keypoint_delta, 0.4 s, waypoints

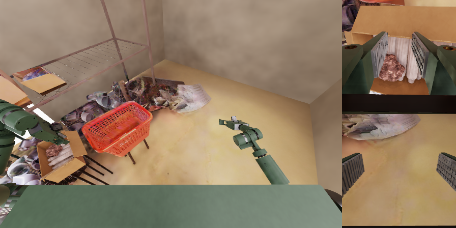R 421 719 568, 1 65 76, 100 0 -1, 85. L -604 580 327, -19 96 22, 67 29 -69, 31. Base. Camera 1321, -1 75 66, 100 1 0

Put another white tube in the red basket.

L443520425501501497496497504 B500500501
